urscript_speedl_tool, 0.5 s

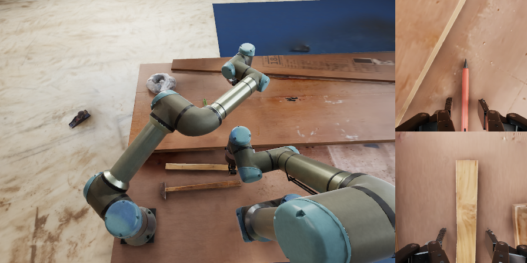R 149 965 377, 0 100 0, -1 0 -100, 56. L 234 967 853, 0 100 0, -51 1 86, 38. Camera 962, -1 86 52, 100 1 0

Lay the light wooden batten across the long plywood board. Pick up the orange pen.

speedl(in_tool([0.000, -0.001, 0.003, 0.00, 0.00, 0.02]), a=5) # right
rq_move(254) # right
speedl(in_tool([0.000, 0.000, 0.000, -0.01, 0.00, 0.01]), a=5) # left
rq_move(254) # left
